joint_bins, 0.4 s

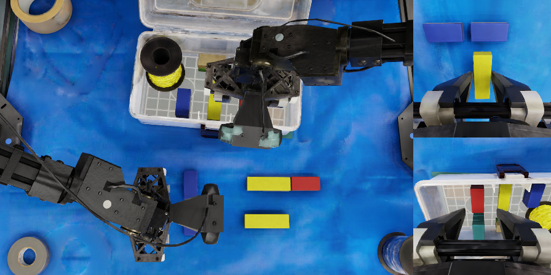R joints -8 14 11 0 64 -94, 65 -64 100, 1 2 -100, 9 100 2, 51. L joints -21 18 17 0 55 -21, -143 103 42, 0 1 -100, -100 0 0, 26. Camera -159 6 787, 21 0 -98, 0 -100 0

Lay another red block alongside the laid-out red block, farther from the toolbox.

128 128 129 128 128 128 208 128 128 128 128 129 128 56
